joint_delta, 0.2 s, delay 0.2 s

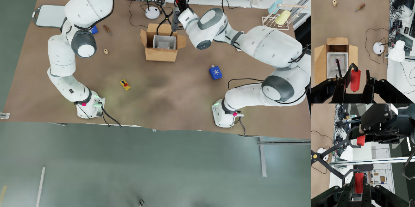R joints 17 -18 25 -130 -114 158 43, 481 -100 487, 92 33 -18, 20 -1 98, 21. L joints -44 29 -18 -52 30 86 -147, 494 20 492, 36 11 -92, 93 1 37, 38. Camera -317 -10 1201, 26 1 -97, 6 -100 1

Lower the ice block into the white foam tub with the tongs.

R482502494517553545436480 L505478497480495497518501
